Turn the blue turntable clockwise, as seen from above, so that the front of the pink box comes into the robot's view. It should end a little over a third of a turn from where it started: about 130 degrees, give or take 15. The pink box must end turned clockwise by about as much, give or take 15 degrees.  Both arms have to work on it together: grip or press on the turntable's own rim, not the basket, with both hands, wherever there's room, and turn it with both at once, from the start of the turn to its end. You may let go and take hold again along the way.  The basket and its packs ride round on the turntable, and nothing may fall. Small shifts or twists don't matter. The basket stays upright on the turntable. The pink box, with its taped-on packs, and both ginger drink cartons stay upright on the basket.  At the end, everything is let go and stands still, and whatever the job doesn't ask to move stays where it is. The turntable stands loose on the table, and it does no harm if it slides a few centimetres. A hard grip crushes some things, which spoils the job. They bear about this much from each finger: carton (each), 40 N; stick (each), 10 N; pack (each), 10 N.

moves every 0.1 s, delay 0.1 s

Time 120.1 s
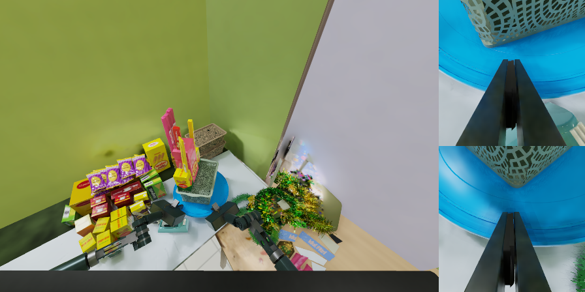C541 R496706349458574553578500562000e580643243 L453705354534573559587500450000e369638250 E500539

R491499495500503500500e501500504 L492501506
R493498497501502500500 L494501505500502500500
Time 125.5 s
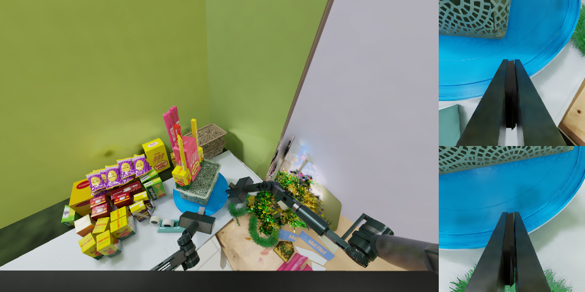C541 R518703376443574535552500585000e610633284 L486703344515574565598500478000e413648237 E500539

R499499504 L503500502
R499498504 L503500501500499500500
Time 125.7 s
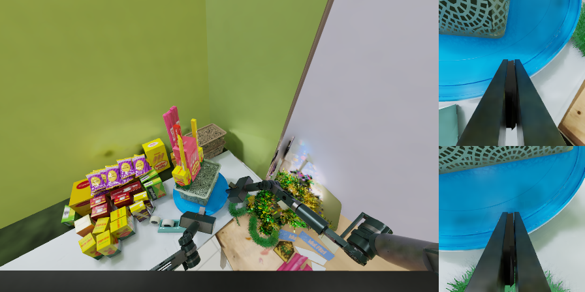C541 R518703377443575534551500586000e609632285 L487703344514575565598500479000e413648239 E500539

R500499504500499500500 L504500501
R500499504 L504501501500499500500
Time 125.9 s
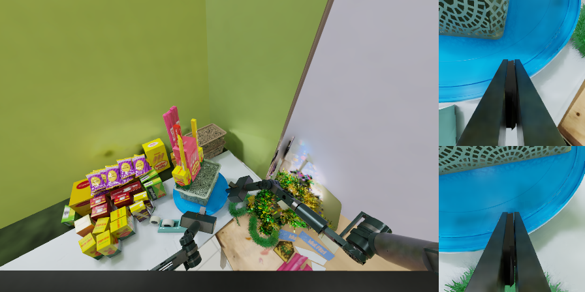C541 R518703378443575534551500586000e609632285 L488704344514575565598500479000e414648239 E500539

R500499504500499500500 L504500502
R499499504 L504500502500499499500
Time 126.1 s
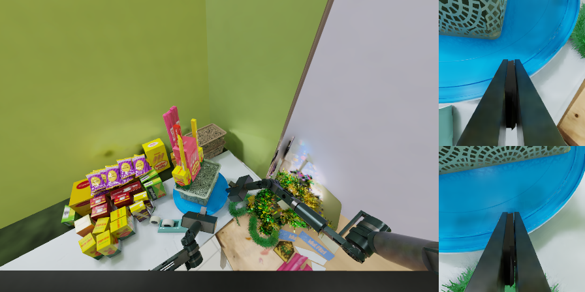C541 R518703378443575534551500586000e609631286 L488704344513575565598500480000e415648239 E500539

R499499503
Le497500504
